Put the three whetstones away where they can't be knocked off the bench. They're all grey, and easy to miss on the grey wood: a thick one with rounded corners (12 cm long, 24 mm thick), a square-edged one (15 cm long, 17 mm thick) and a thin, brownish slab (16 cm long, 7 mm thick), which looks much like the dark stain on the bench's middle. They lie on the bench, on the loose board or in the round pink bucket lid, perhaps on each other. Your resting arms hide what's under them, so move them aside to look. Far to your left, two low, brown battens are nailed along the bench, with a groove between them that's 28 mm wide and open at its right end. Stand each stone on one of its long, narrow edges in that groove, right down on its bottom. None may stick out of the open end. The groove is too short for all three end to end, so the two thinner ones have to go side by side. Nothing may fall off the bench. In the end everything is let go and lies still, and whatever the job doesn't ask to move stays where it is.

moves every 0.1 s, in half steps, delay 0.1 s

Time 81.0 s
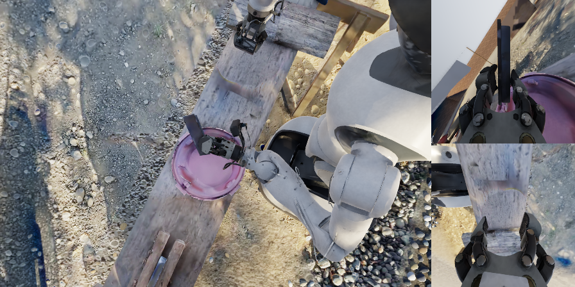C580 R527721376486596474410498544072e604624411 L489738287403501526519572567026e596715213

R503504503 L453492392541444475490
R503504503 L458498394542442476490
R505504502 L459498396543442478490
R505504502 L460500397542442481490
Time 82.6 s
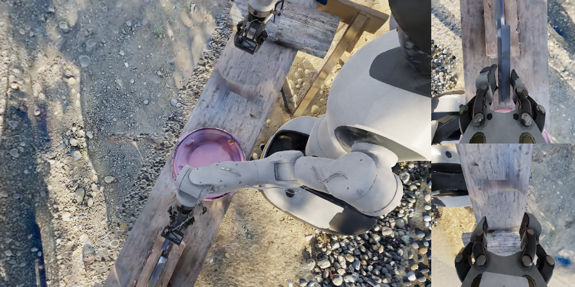C580 R527721376486596474410498544072e604624411 L465757214473578443410501544026e561720265

R503504501 L491524471e480488514
R503504501 L494508487e490490522
R503504501 L498502496
R503504501 L498498496
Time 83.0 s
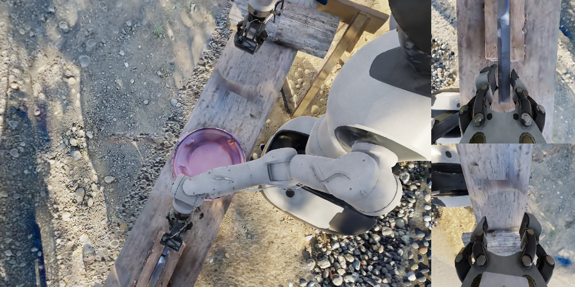C580 R527721376486596474410498544072e604624411 L464761212474578443410501543026e558718265

L498496495
L498496495
L498496495
L498496495
L498496496
L498496496
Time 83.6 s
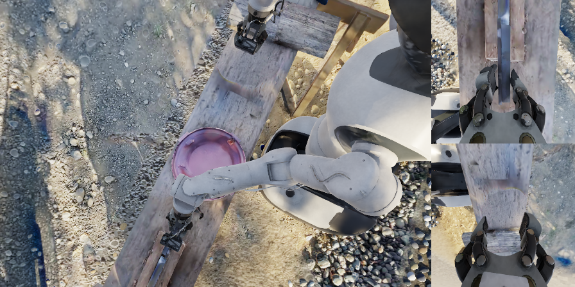C580 R527721377486596475410499544072e604624411 L464761211474578443410501543026e558718266

L497498499
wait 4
L503502501
L503504503
L504506505e497492528
L505508506e498488534
L503508512
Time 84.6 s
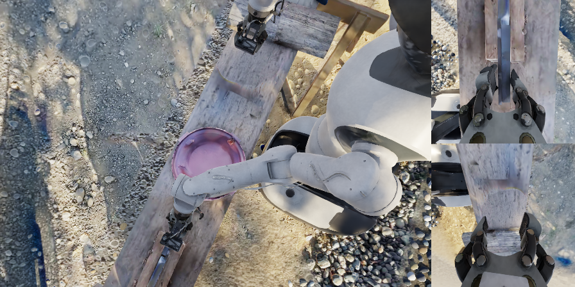C580 R527721377486596475410499544072e604624411 L465762211474578443410501543026e557717268

L503506507
L502508504
L501510502e497492517
L503514501e496492520
